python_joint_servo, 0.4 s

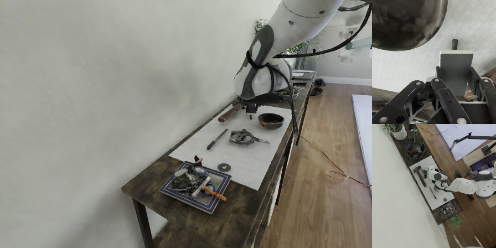R joints 5 55 -38 -103 35 169 21, 589 -430 52, 16 -46 -87, 93 36 -1, 37. Camera 384 427 408, 50 -74 -45, -84 -53 -7
arm.servo_j([0.079, 0.957, -0.661, -1.803, 0.614, 2.942, 0.359])
arm.gripper.move(0.037)

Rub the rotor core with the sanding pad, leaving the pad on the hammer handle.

arm.servo_j([0.015, 0.986, -0.639, -1.721, 0.611, 2.917, 0.339])
arm.gripper.move(0.000)
